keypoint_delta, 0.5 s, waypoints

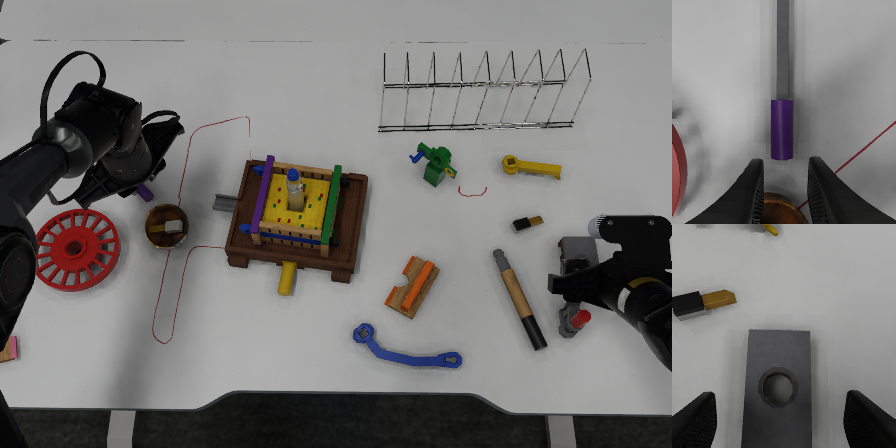R 336 792 299, 1 80 60, 100 -1 -1, 69. L -281 790 431, -13 97 18, 73 -3 68, 23. Camera 853, -1 91 42, 100 1 0

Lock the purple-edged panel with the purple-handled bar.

R500500500496500500505500500 L495522504515500509487500483
